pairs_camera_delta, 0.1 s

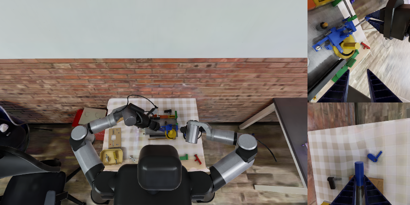R 266 196 1145, 24 11 96, 0 99 -12, 15. L 54 184 1038, 72 37 58, 61 6 -79, 33. Camera 1296, 0 -45 -89

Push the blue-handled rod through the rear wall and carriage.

R: position x=-5 y=-1 z=+0 rotation rx=+0.0 ry=-0.1 rz=+0.0 grip=-4 | L: position x=+0 y=+0 z=+0 rotation rx=+0.1 ry=+0.0 rz=+0.0 grip=-1
